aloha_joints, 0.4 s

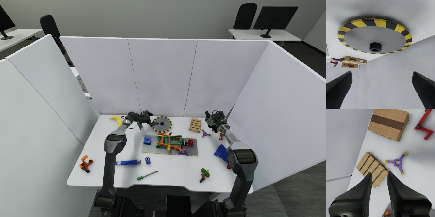R joints 8 114 -92 -14 45 82, 500 -283 167, 49 -10 -87, -81 -41 -41, 24. L joints -2 139 -112 -65 50 -85, 572 128 97, 41 -71 -57, 86 51 -3, 99. Camera -95 19 944, 68 4 -73, 5 -100 0
[-0.039, 2.434, -1.954, -1.136, 0.880, -1.492, 0.99, 0.140, 1.988, -1.602, -0.251, 0.787, 1.430, 0.25]

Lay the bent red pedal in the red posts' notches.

[-0.039, 2.434, -1.954, -1.136, 0.880, -1.492, 1.00, -0.044, 2.150, -1.650, -0.361, 0.848, 1.769, 0.24]
